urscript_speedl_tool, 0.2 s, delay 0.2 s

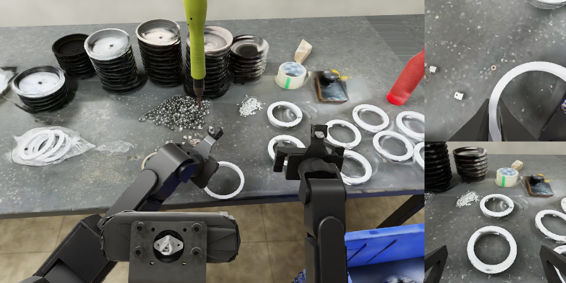R 214 533 422, 3 33 94, 100 -3 -2, 99. L -2 613 414, 44 77 46, 71 1 -70, 10. Camera 665, 0 78 63, 100 0 0

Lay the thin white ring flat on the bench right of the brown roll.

speedl(in_tool([0.000, 0.000, 0.000, 0.00, 0.00, 0.00]), a=5) # right
rq_move(2) # right
speedl(in_tool([0.039, 0.007, 0.104, 0.04, -0.05, -0.04]), a=5) # left
rq_move(246) # left
